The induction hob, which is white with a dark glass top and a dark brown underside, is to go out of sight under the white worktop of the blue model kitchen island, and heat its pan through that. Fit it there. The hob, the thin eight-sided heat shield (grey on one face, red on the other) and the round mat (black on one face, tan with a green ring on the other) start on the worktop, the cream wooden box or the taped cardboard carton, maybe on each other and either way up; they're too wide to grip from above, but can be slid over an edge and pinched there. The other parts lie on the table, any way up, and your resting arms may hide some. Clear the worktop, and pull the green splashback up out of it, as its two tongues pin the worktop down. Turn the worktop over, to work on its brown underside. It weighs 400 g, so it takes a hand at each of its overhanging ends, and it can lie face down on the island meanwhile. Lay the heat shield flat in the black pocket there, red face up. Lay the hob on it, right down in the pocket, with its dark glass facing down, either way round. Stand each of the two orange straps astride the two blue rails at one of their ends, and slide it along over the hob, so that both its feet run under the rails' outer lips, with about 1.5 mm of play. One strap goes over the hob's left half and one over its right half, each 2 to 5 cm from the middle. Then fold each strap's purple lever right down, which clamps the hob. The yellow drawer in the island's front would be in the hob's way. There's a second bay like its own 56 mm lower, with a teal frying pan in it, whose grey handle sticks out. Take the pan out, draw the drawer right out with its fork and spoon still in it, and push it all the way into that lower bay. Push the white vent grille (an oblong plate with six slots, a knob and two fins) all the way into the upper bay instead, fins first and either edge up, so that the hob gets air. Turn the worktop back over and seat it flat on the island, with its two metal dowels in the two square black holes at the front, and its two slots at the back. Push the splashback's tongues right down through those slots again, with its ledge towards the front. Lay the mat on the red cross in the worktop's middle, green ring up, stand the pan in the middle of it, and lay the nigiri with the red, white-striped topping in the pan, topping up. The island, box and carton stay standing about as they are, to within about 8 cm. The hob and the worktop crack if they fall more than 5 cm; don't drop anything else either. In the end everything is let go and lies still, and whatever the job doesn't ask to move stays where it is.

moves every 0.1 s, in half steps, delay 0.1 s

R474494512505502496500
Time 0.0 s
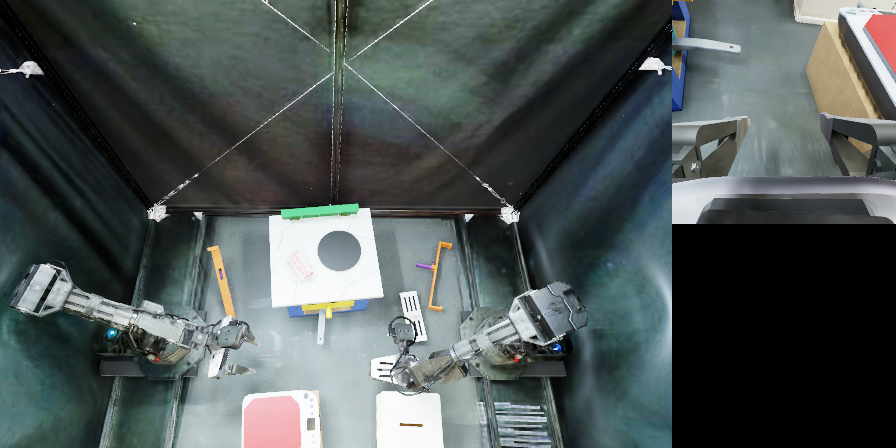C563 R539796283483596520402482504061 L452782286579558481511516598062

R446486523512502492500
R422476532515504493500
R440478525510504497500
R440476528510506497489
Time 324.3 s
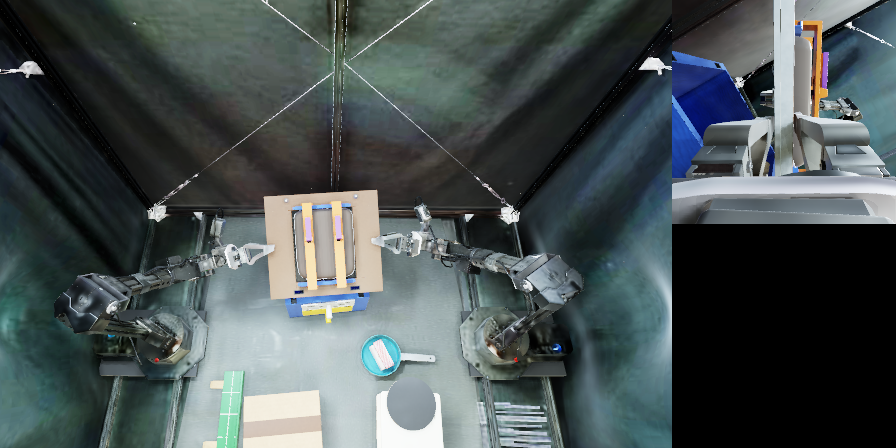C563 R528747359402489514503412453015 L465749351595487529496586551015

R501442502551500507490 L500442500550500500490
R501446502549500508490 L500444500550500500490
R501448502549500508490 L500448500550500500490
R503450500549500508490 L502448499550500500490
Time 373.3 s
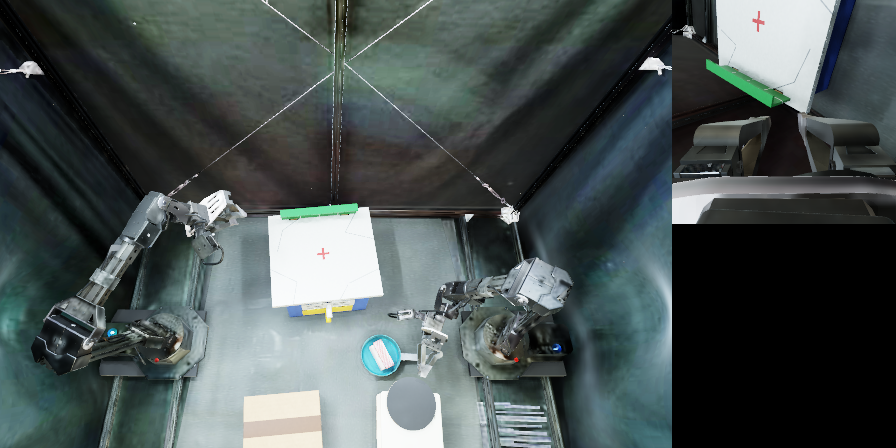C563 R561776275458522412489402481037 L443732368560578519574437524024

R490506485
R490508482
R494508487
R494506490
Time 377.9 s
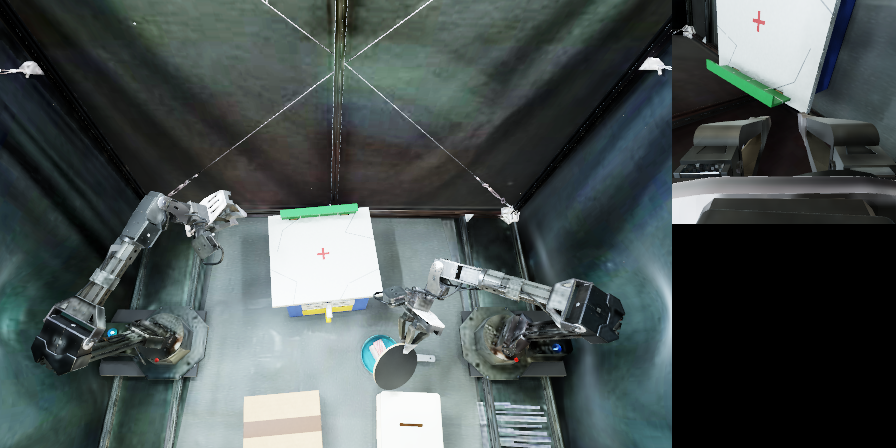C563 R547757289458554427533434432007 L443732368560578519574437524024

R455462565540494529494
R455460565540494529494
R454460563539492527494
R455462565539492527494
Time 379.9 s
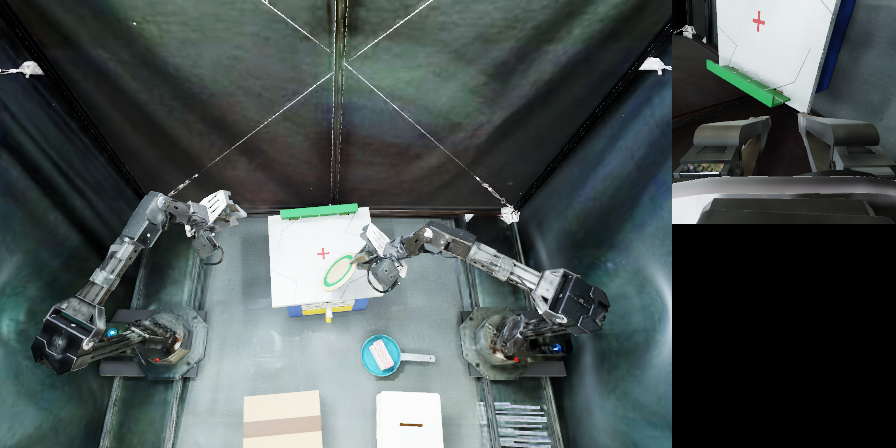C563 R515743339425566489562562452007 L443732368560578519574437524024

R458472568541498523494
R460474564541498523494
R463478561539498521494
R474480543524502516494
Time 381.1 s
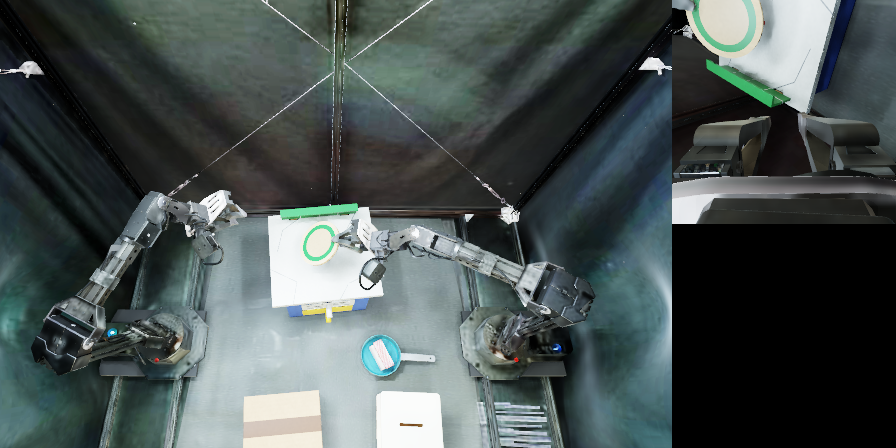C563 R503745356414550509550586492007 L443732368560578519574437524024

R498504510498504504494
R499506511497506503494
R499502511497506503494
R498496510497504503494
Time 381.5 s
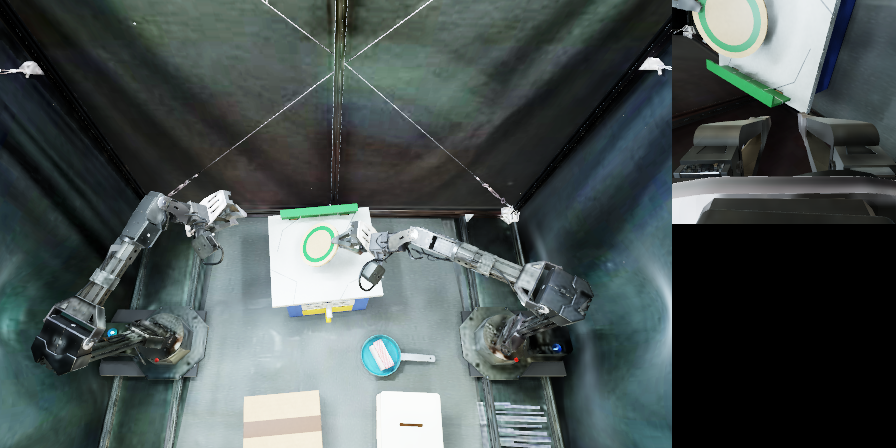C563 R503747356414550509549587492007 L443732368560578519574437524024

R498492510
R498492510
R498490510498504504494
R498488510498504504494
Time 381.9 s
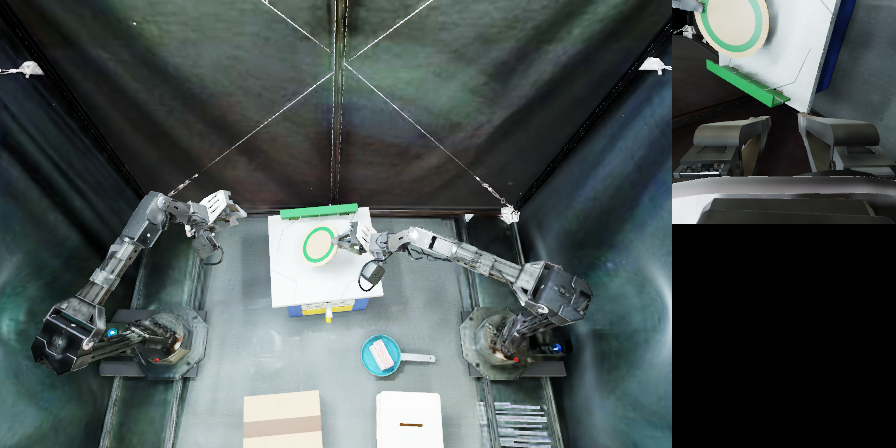C563 R503747356414550509550586492007 L443732368560578519574437524024

R498490510498504504494
R499490508497506503494
R499490508497506503494
R499490508497504503494
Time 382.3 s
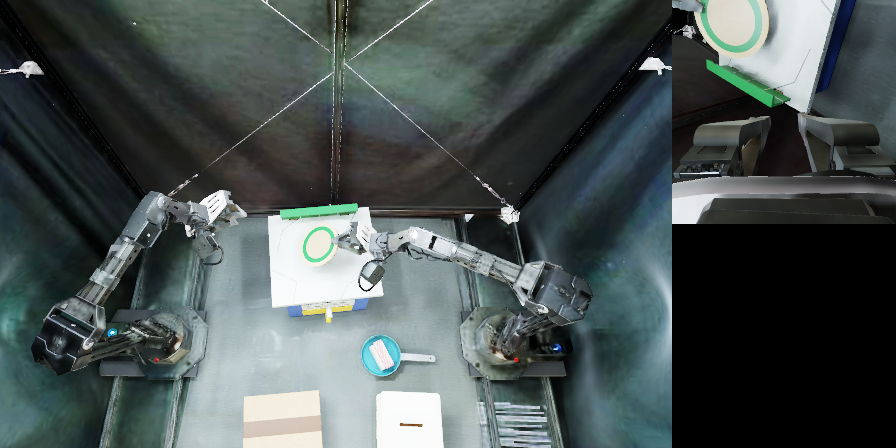C563 R503747356414550510550586492007 L443732368560578519574437524024

R499490508498504504494
R498488507497504505494
R498488507498504504494
R499488508497504503494
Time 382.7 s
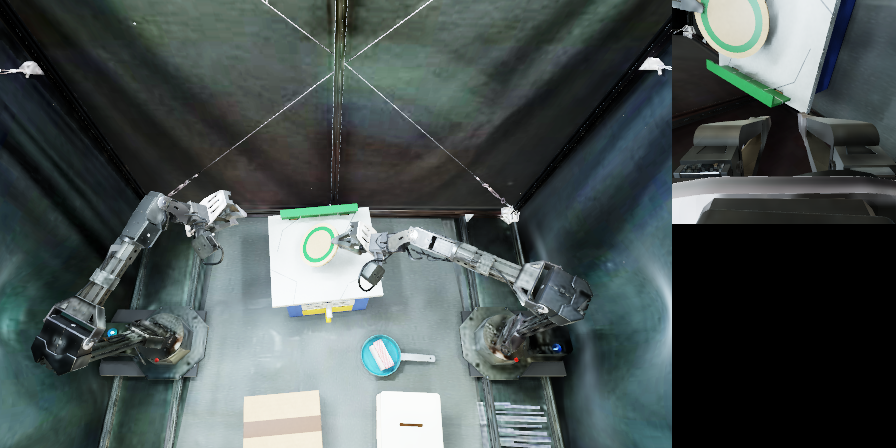C563 R503747356414550510549587492007 L443732368560578519574437524024

R499488508
R498488510498504504494
R497486508497504505494
R498486510497504505494
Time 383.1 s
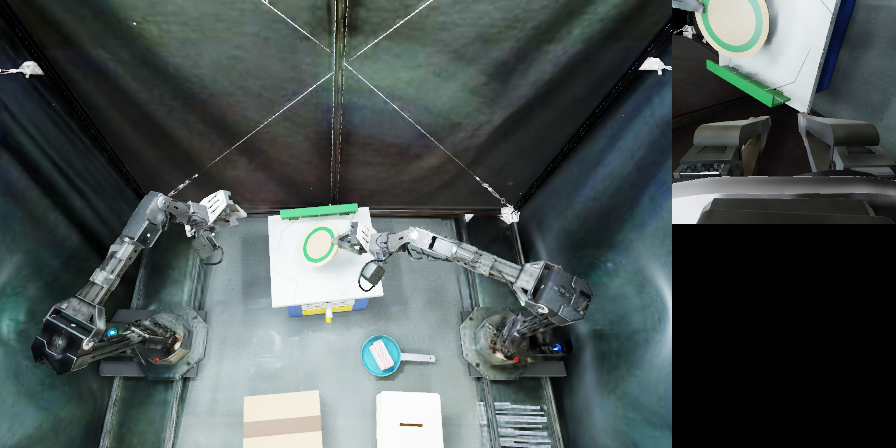C563 R503748356414550509550586492007 L443732368560578519574437524024

R499488508497504503494
R499488511
R498488510498506504494
R498486510498504504494
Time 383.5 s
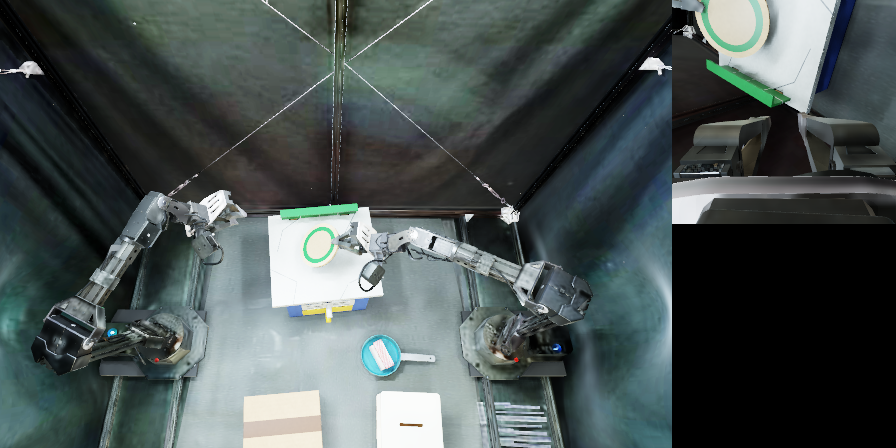C563 R503748356414551509550586492007 L443732368560578519574437524024

R498486510497504505494
R498488507498504504494
R498488510498504504494
R499488508
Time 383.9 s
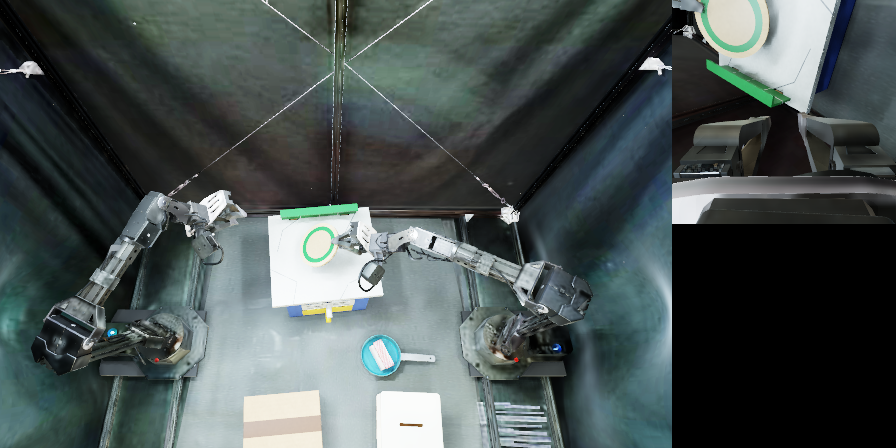C563 R503747356414550509549587492007 L443732368560578519574437524024

R499488508
R499488508497504503494
R499488508497504503494
R498488510498504504494
R498486510497506505494
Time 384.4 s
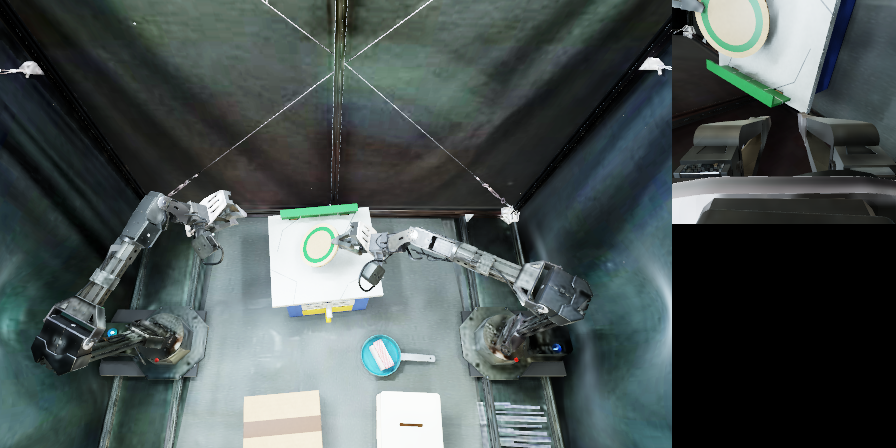C563 R503748356414550509550586493007 L443732368560578519574437524024

R498488510498506504494
R499488508497504503494
R498490507
R498488507495504504494
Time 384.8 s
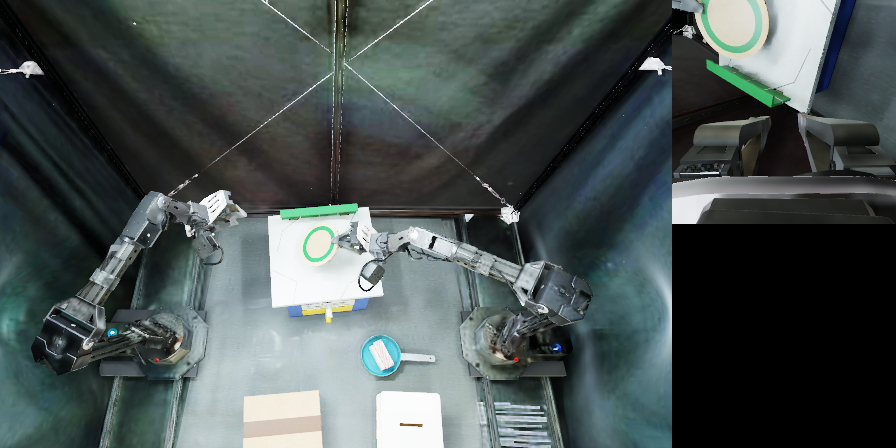C563 R503748356414550510550586493007 L443732368560578519574437524024

R498486510497504505494
R498486510498504504494
R498488510498504504494
R499488511498506504494
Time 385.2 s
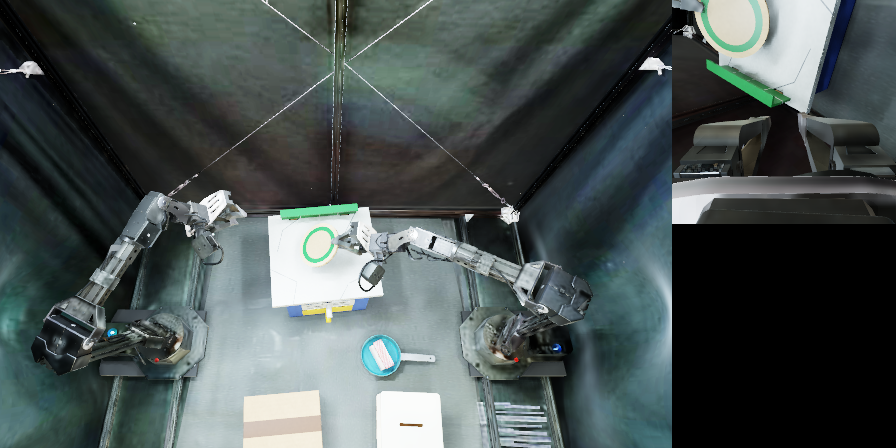C563 R503748356414550509549587492007 L443732368560578519574437524024

R499502508494508505494
R500518506490508503494
R498526504490508503494
R498532504490506503494
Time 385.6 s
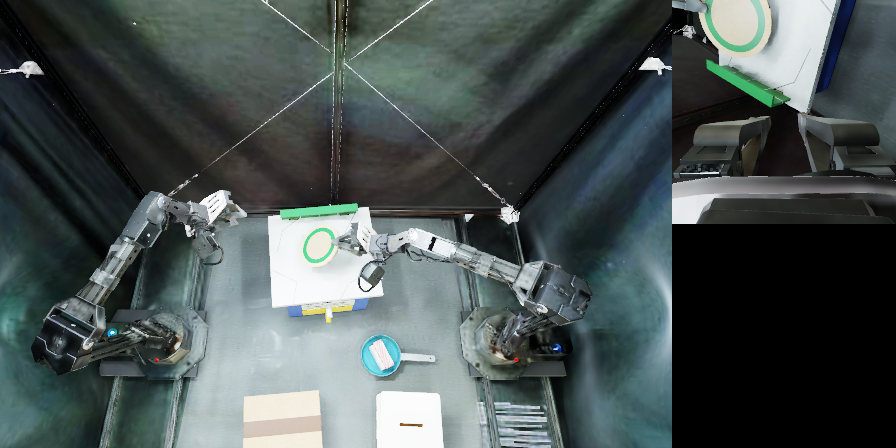C563 R504751356414550510549587489007 L443732368560578519574437524024

R495526504493506504494
R495522507494506502494
R500522506496504495514
R505524503497502487506
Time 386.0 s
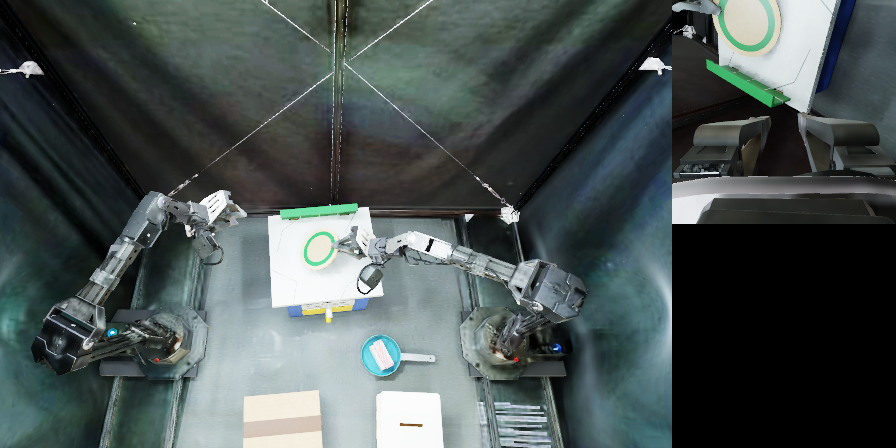C563 R504756357414550510549586487007 L443732368560578519574437524024

R508528503497502481512
R508526503499500477506
R505522503502498477513
R504516505503498479510
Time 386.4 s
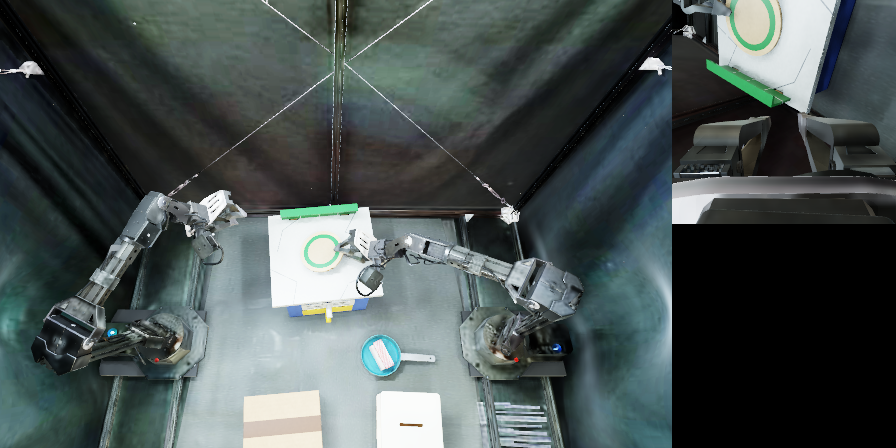C563 R507763356422562509560578486021 L443732368560578519574437524024

R510506505501500486508
R514494504502500493500
R520488504
R524486500
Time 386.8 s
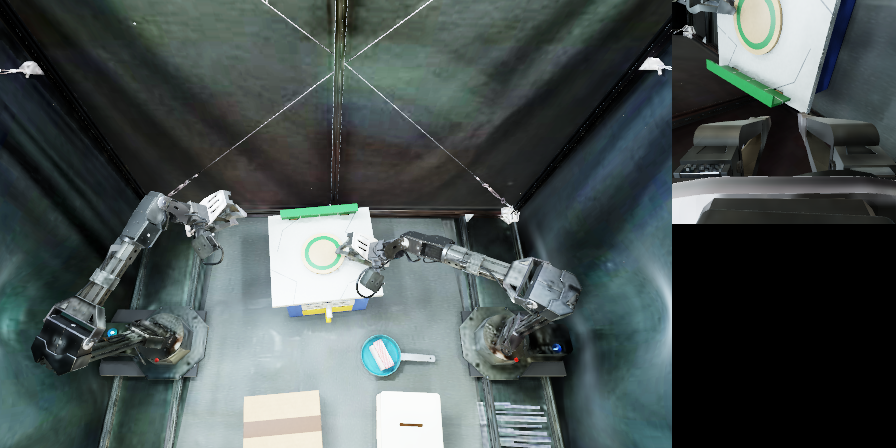C563 R510766356428569508568572489029 L443732368560578519574437524024

R538460502
R551436501
R548428504498506504500
R538440504498506504500
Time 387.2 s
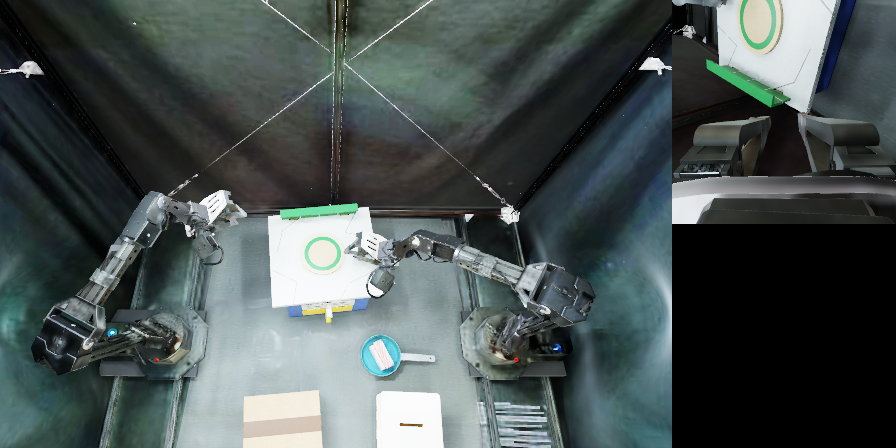C563 R516761354429570507569572489030 L443732368560578519574437524024

R520462504498504504500
R508478506498504504500
R502486506498506504500
R501486507500506503500
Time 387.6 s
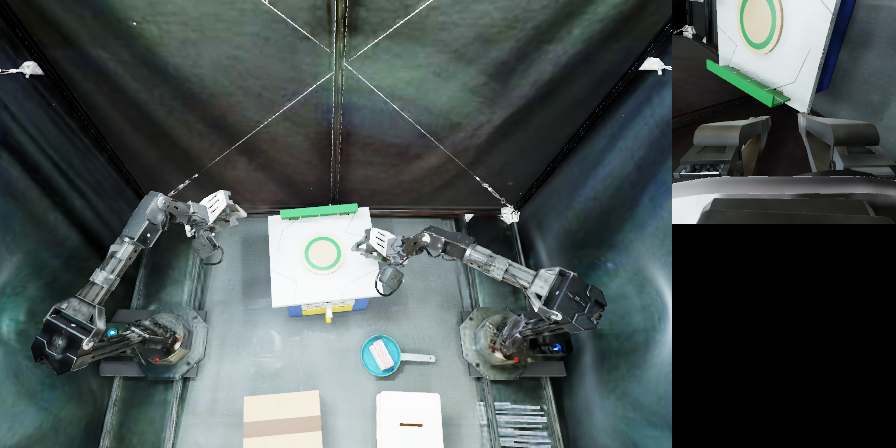C563 R520757354429570507569572489030 L443732368560578519574437524024

R499486508500504503500
R498486507
R498484507500504506500
R497484508500504506500
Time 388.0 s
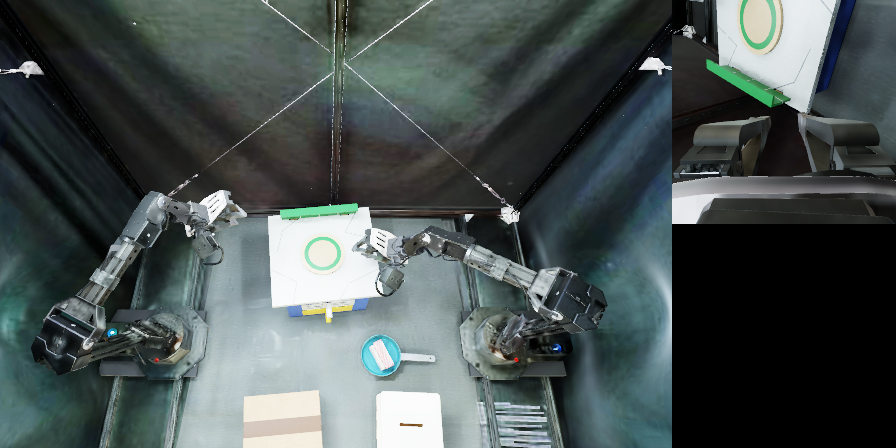C563 R520757354429570507569571489030 L443732368560578519574437524024

R498484507498504504500
R499484508498506504500
R499486508498506504500
R498484510500506506500
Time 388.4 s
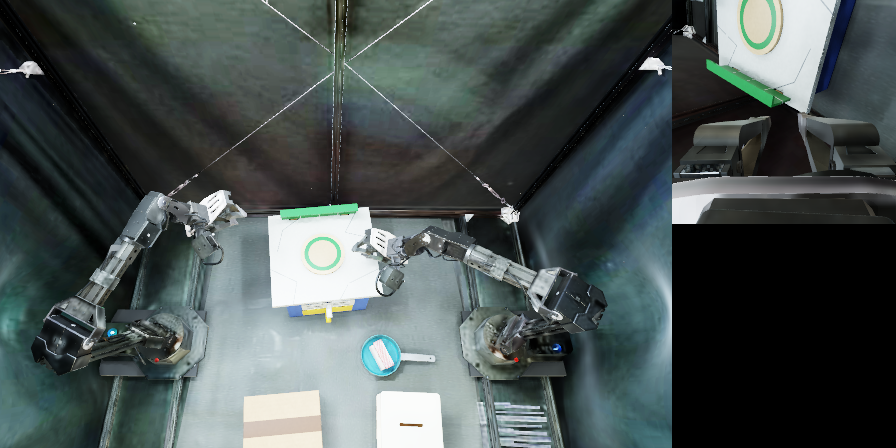C563 R520757354429570507569571489030 L443732368560578519574437524024

R499484508500504506500
R498484510500504506500
R499486508498504504500
R499488508500506503500
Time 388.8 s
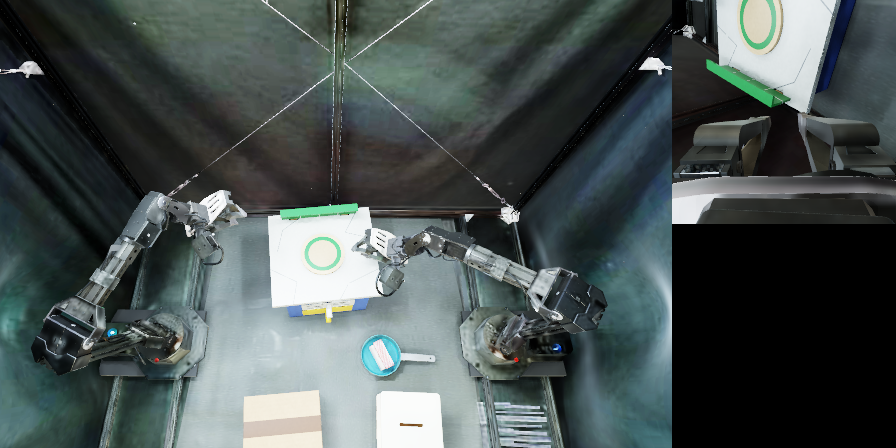C563 R520757354429570507569572489030 L443732368560578519574437524024

R499486508500506503500
R498486507498506504500
R497486505498504504500
R497486505498504504500
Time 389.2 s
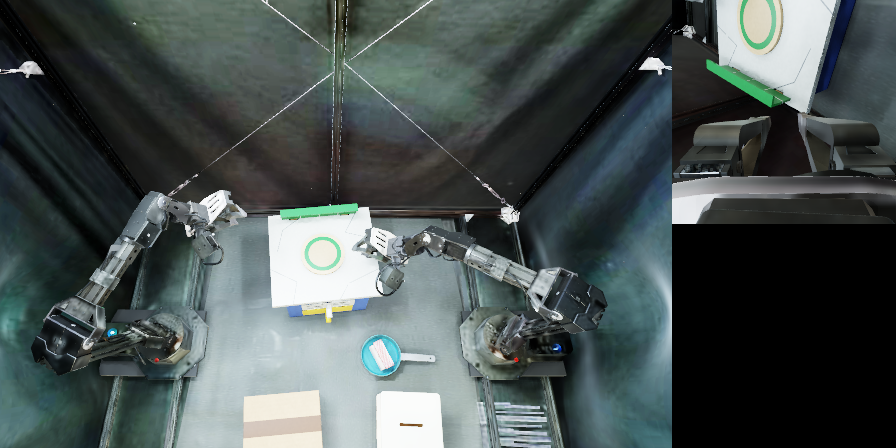C563 R520757354429570508569571489030 L443732368560578519574437524024

R497486505498504504500
R495484507500504506500
R495484507498504504500
R497486505498504504500
R498484507500504506500
R509490479489512512500
R521494453479518518500
R518492453480518520500
R518496448477518520500
R522500439473522523500
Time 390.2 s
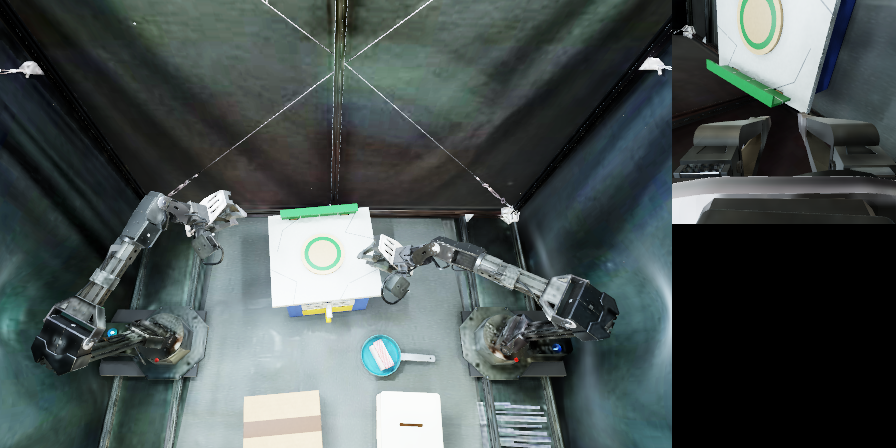C563 R524758347425565507563575477030 L443732368560578519574437524024

R518500448476518518500
R520502446474520519500
R524510442472522519500
R521506451476520518500
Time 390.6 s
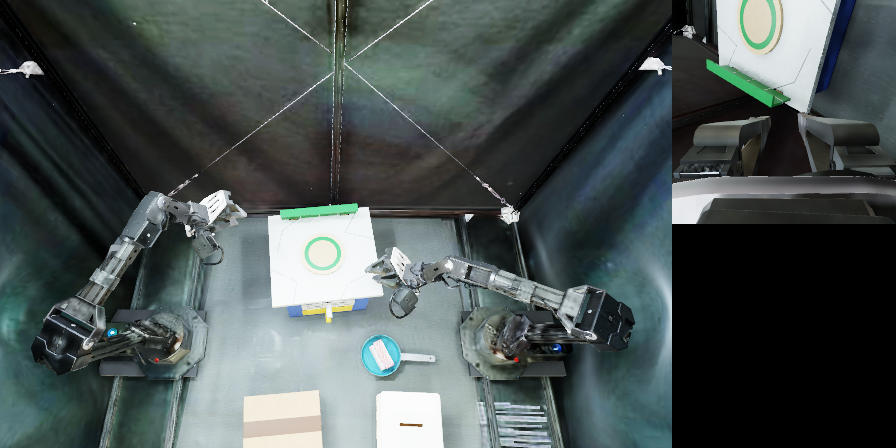C563 R528759337419558507552576462030 L443732368560578519574437524024

R522516449473520515500
R527526448470522515500
R523528454474520512500
R526532454474522509505
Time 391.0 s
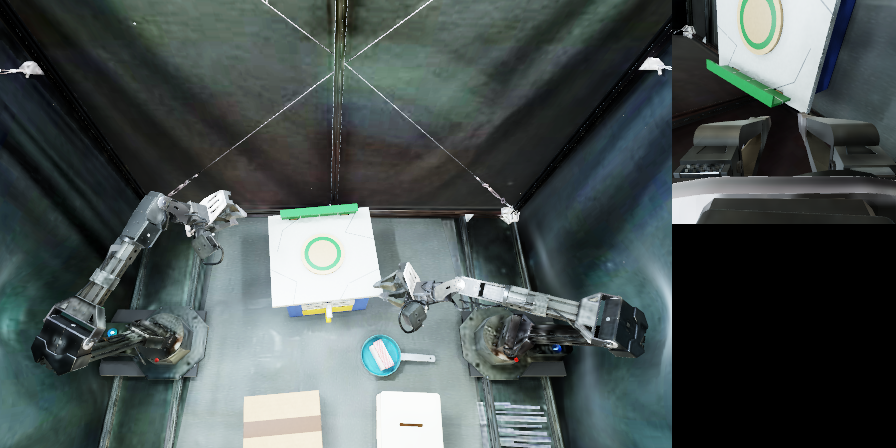C563 R533763327415553508541574446030 L443732368560578519574437524024

R531540453471526506505
R527536458473524505500
R531538460472524501500
R537542460467528499500
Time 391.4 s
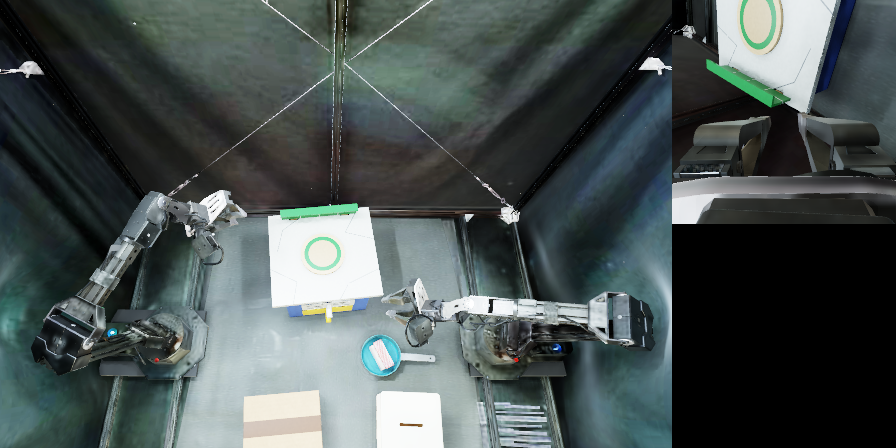C563 R539770318415551511531567432034 L443732368560578519574437524024

R530536467473524497500
R534536463472524492500
R543538461467526489500
R534530469472520492500
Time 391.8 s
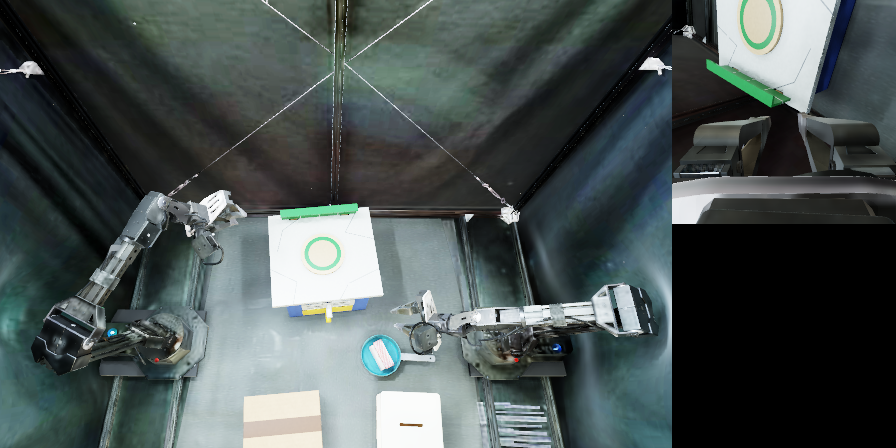C563 R546777310419556515522553418034 L443732368560578519574437524024

R537528466472522489506
R545532467467526486506
R555536453463526482500
R557534453461528479500
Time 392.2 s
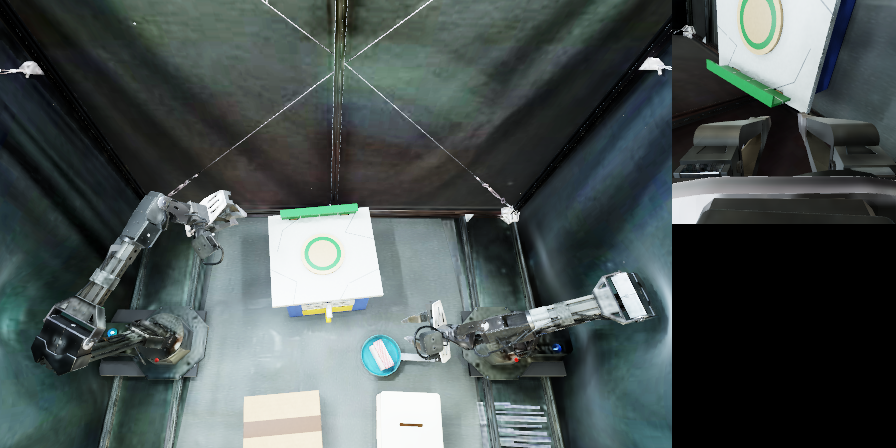C563 R553781305424563515515540410039 L443732368560578519574437524024

R556530455462528477500
R554530456464526476500
R551530459464526476500
R544528462466526476500
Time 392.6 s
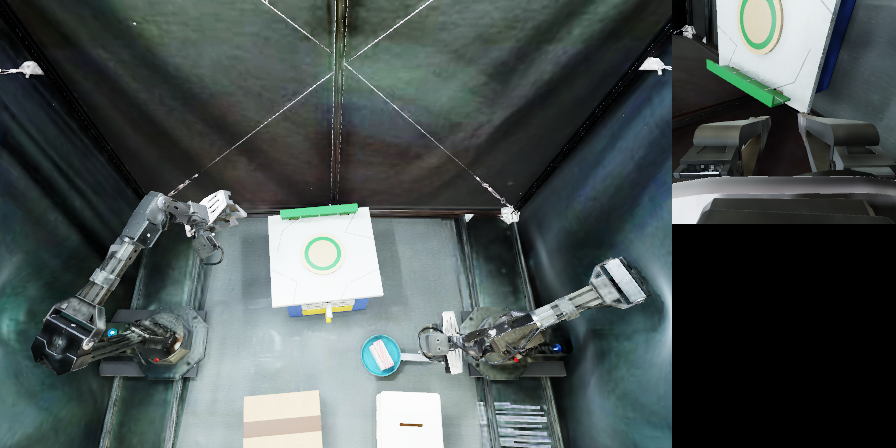C563 R563786297435576511505518402039 L443732368560578519574437524024

R528520474476518484500
R517522480481516487500
R508524482484514487500
R507528484484514487500
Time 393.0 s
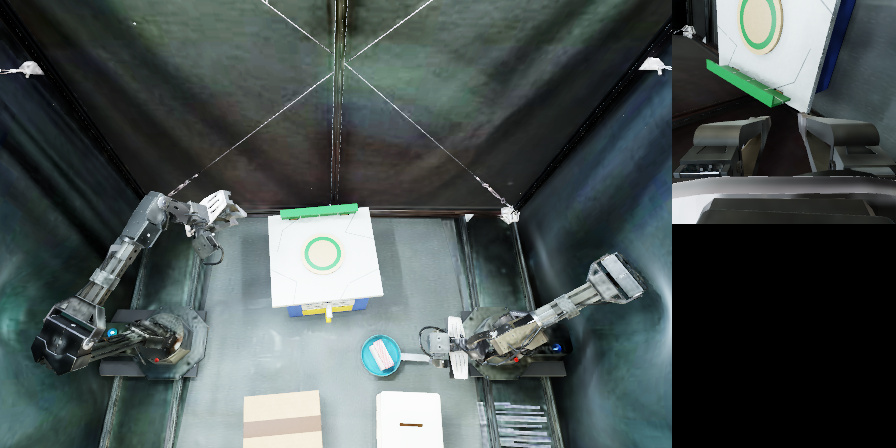C563 R569790292444583506496504400039 L443732368560578519574437524024

R502518487491510492500
R495516497496506495500
R492516499
R489516499
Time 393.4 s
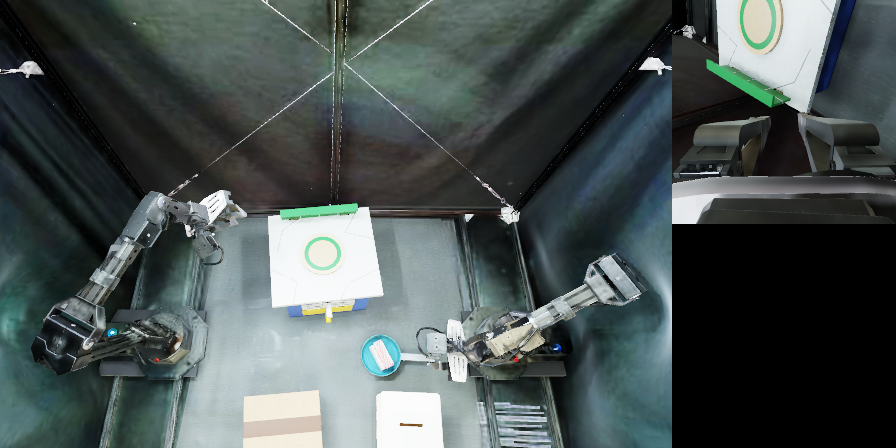C563 R569793290447585503493499400039 L443732368560578519574437524024

R489514502
R489514502
R490514503
R490514503
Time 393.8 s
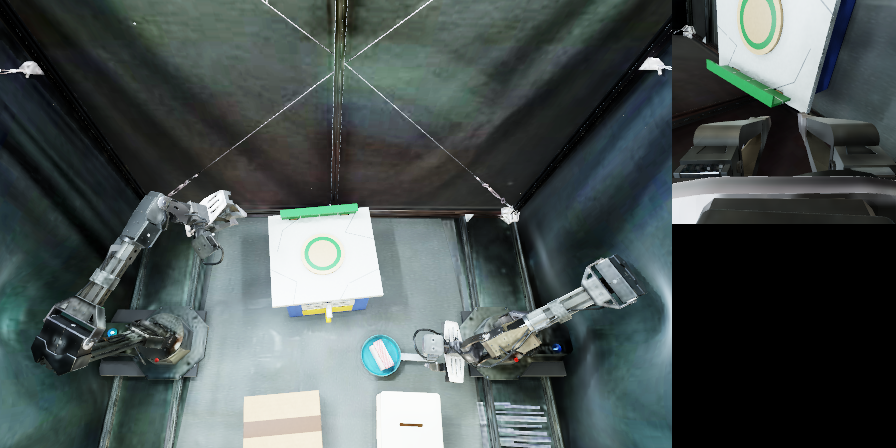C563 R568795290448585503493499400039 L443732368560578519574437524024

R491508502
R494506502
R497504503
R497504503
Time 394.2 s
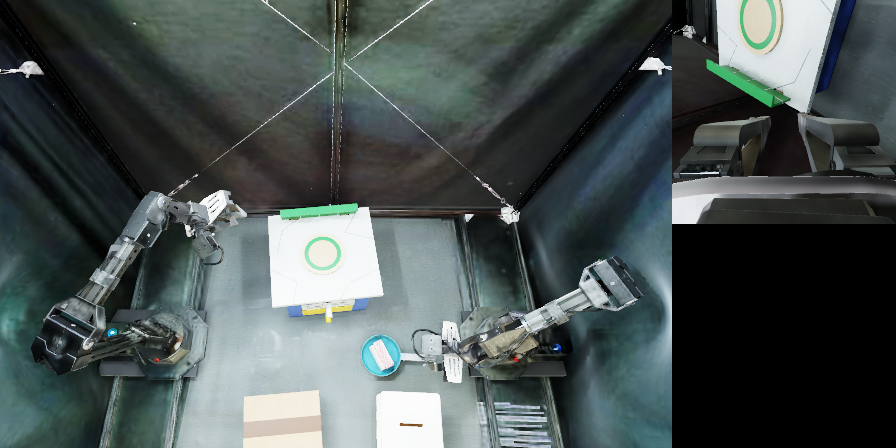C563 R568796290448585503493499400039 L443732368560578519574437524024

R496502501
R497502503
R497502503
R497502503
R497502503
R497502503
R497502503
R496500501
R496500501
R496500501
R496500501
R496500501
R496500501
hold
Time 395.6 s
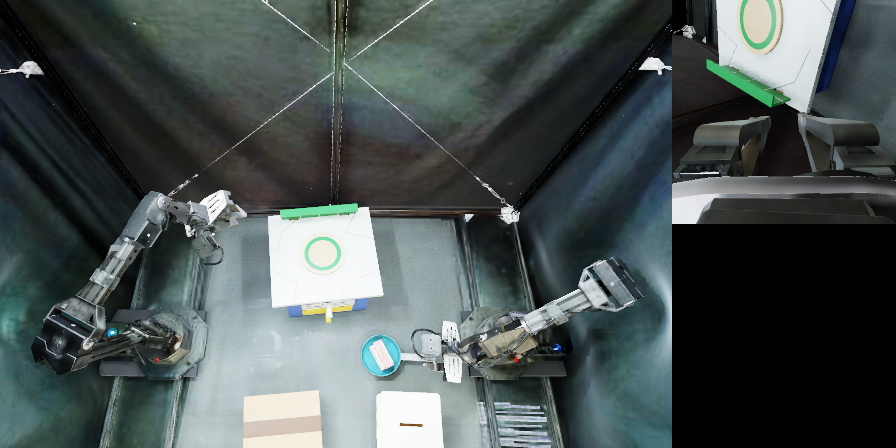C563 R568796291448585503492499400039 L443732368560578519574437524024

hold
hold
R496498498
R496498498
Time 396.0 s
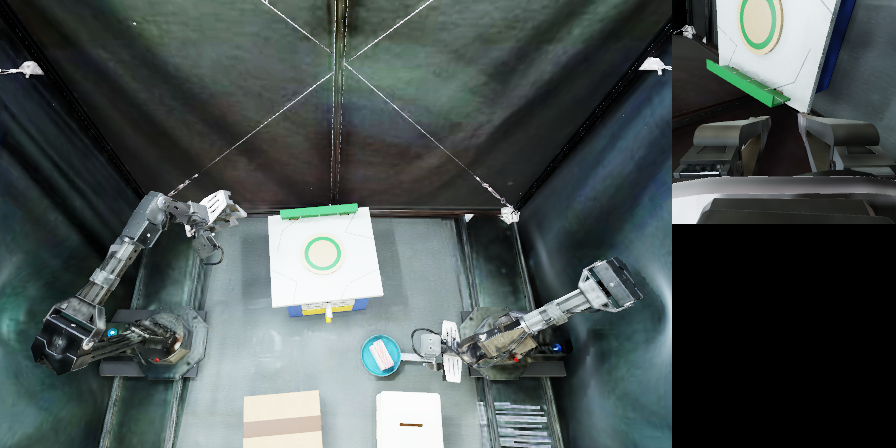C563 R568797291448586504492500400039 L443732368560578519574437524024

R496496498
R495496497
R495496497
R495496497
R495494497
R495494497
R487508498
R480518498
R483514499
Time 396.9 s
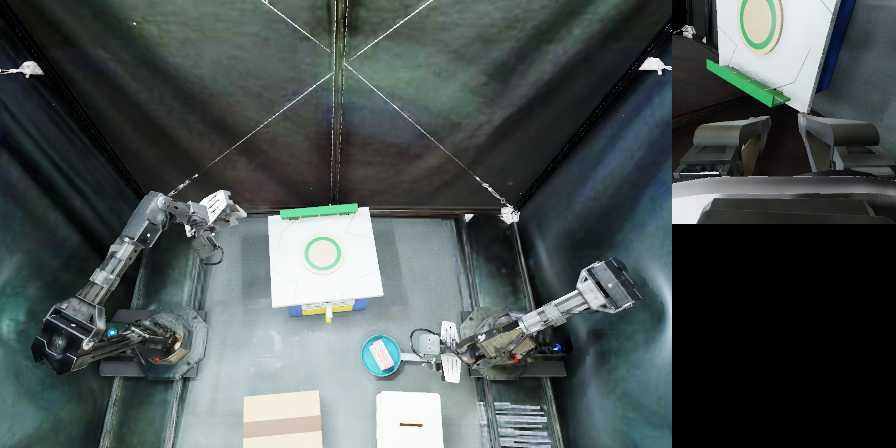C563 R567798291449586504491499400039 L443732368560578519574437524024

R484514500
R486516499
R486516502
R490512501
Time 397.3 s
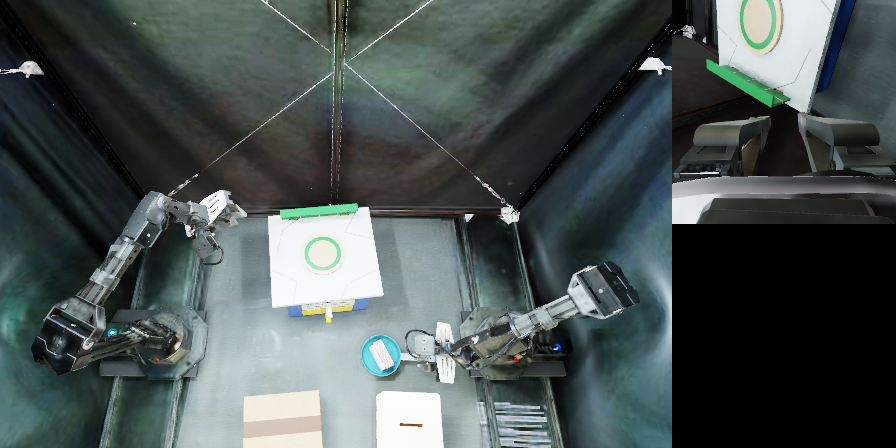C563 R564801291449586504491499400039 L443732368560578519574437524024

R490510501
R490510501
R490510501
R490508501
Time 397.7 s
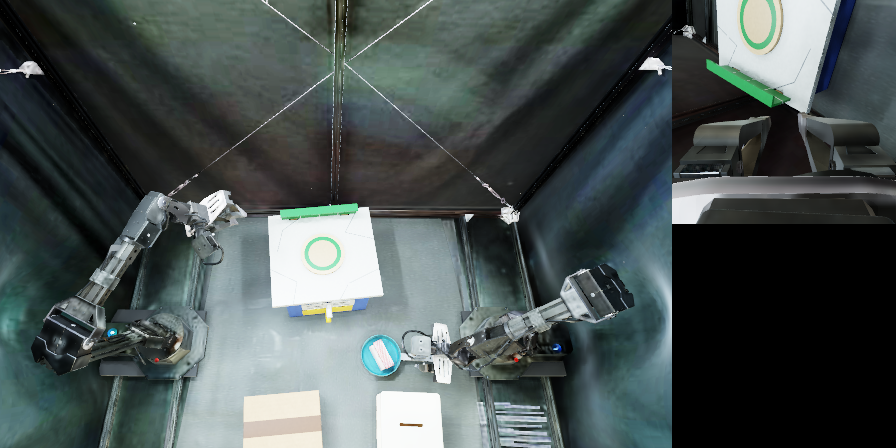C563 R563804291449586504491499400039 L443732368560578519574437524024

R492506499
R493500501
R494498500
R496496501
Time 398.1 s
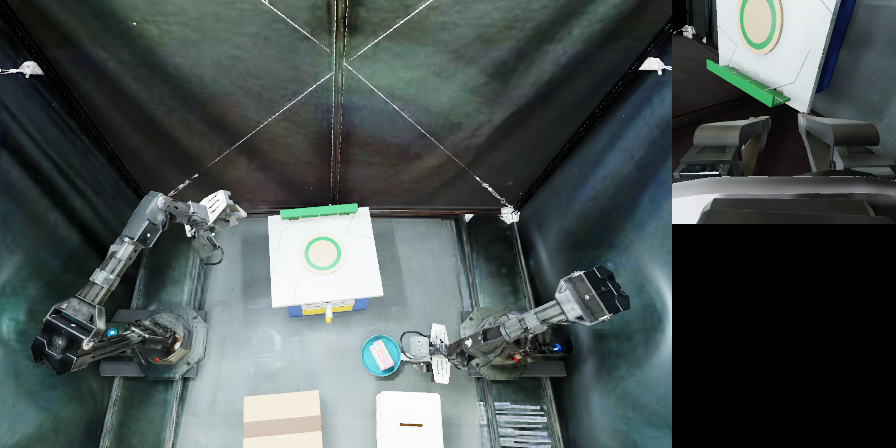C563 R563805291449586504492499400039 L443732368560578519574437524024

R496496501
R496496501
R497496500
R496494498
R497496500
R497496500498500501477
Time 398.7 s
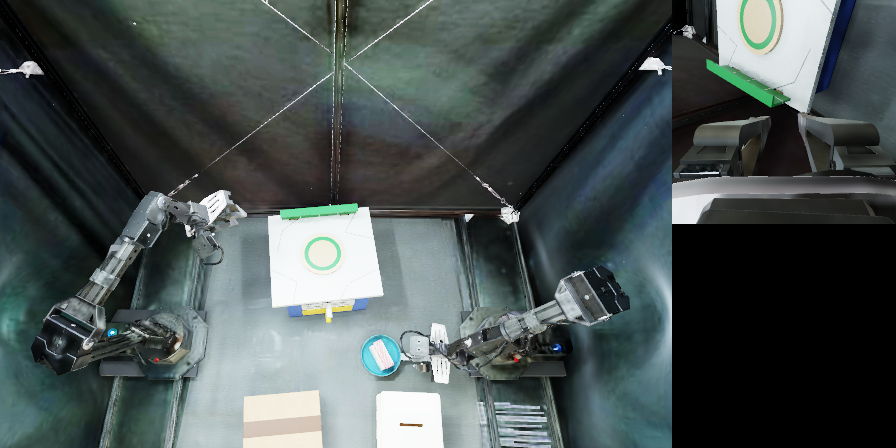C563 R562805291449586504491499400039 L443732368560578519574437524024

R497494500500500503477
R497496500500500503470
R497496500501500502481
R497496500500500500482
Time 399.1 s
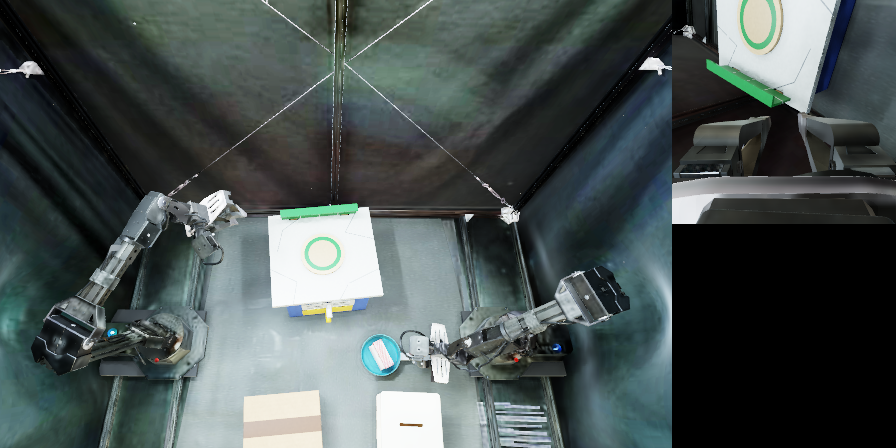C563 R562805291449586504491499400019 L443732368560578519574437524024

R499496498500500500482
R499496498
R497496500
R497496500
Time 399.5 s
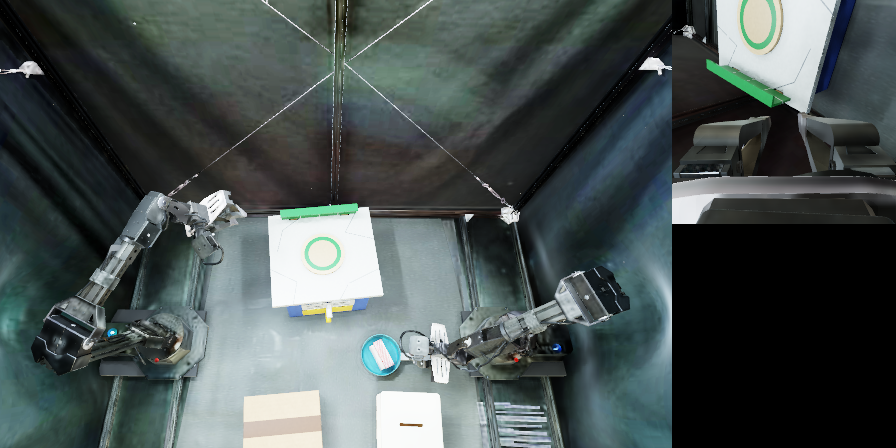C563 R562805291449586504491499400019 L443732368560578519574437524024

R497496500
hold
hold
R497496500
R497496500
hold
R499496498
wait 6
R497470500
R499464498
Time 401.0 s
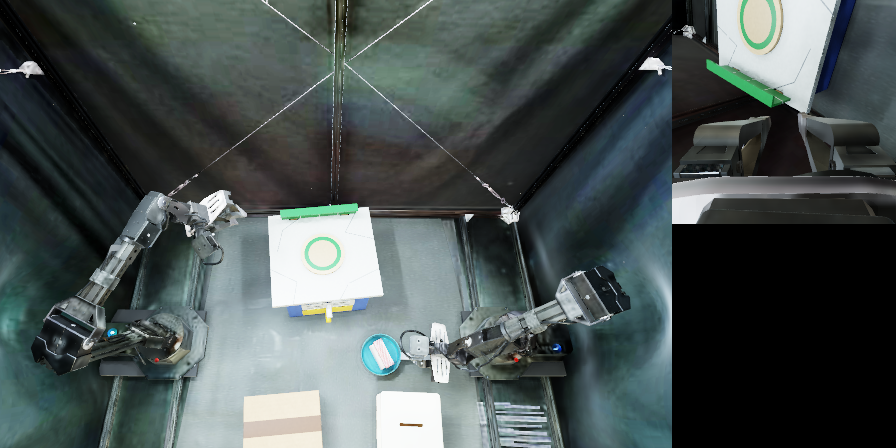C563 R562804291449586504493500400019 L443732368560578519574437524024

R499438498
R485412507496510501490
R468390515496514501490
R451382526494520500490
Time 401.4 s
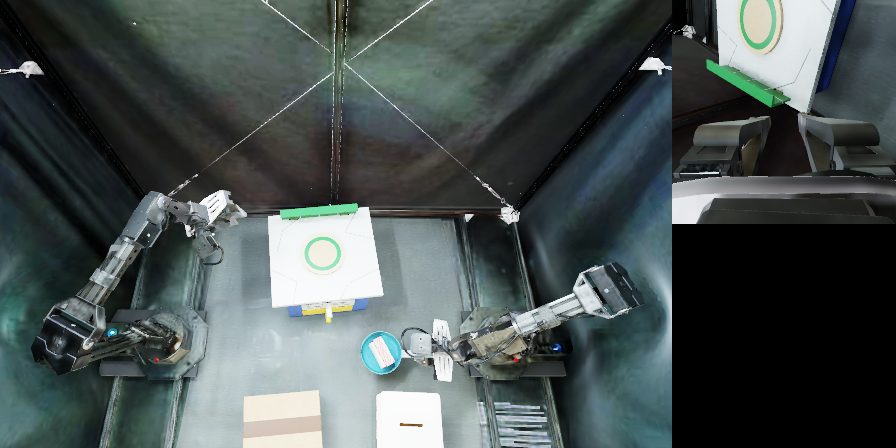C563 R560792292448585505492501400019 L443732368560578519574437524024

R442382534496520498490
R437386543497520500490
R434390549498518501490
R430402566498520501490
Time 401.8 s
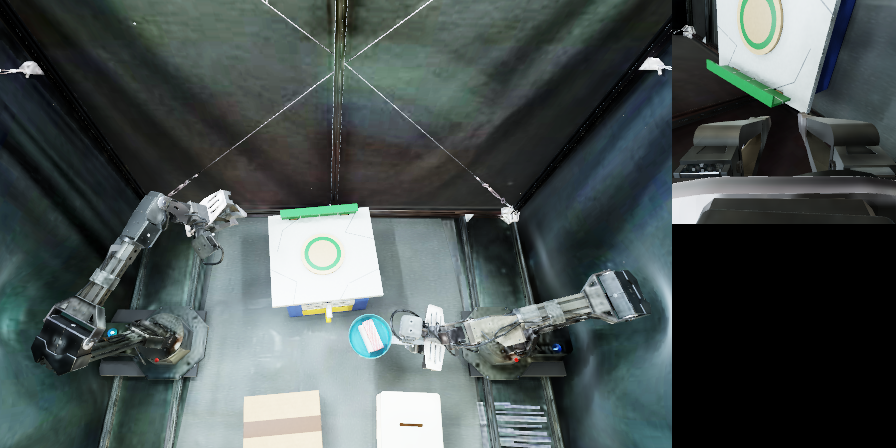C563 R550772297449586509482500402019 L443732368560578519574437524024

R427412578498522501490
R436434582498522501490
R444452577498520501490
R451464571498518501490
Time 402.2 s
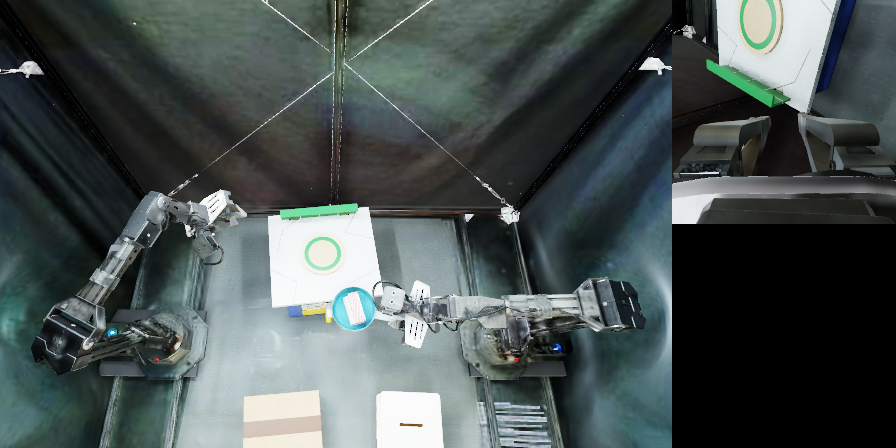C563 R539759309451586514472500404019 L443732368560578519574437524024

R463474552498512501490
R463476555500512503490
R460476561501514502490
R452472573500516503490
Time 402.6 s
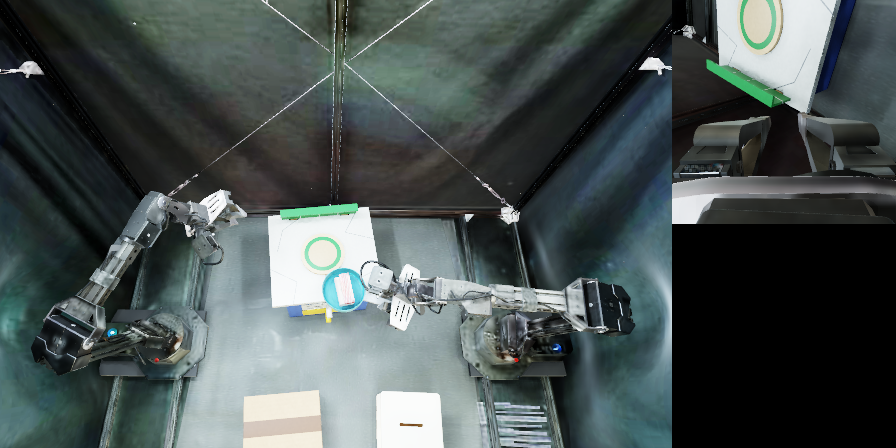C563 R532755319452586517465499406019 L443732368560578519574437524024

R466478558500512503490
R466480558500512503490
R462480564500514503490
R457478573500516503490
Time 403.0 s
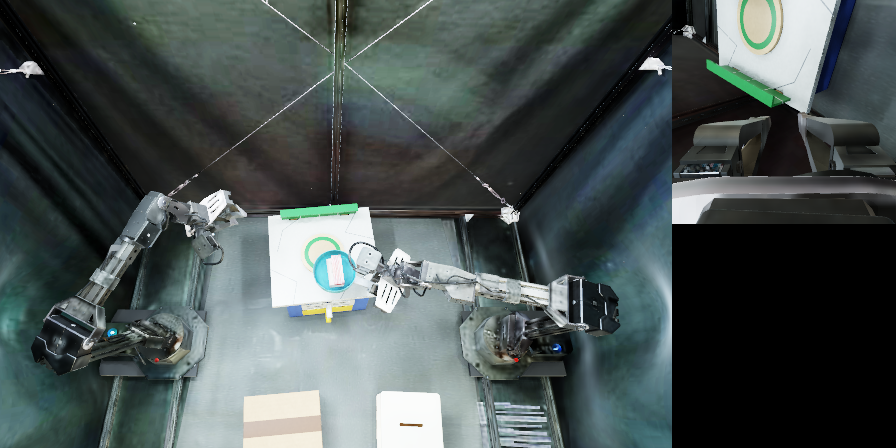C563 R525753328454586521458499409019 L443732368560578519574437524024

R468482561501512502490
R472492553503512503490
R474498546501510504490
R474500543501510504490
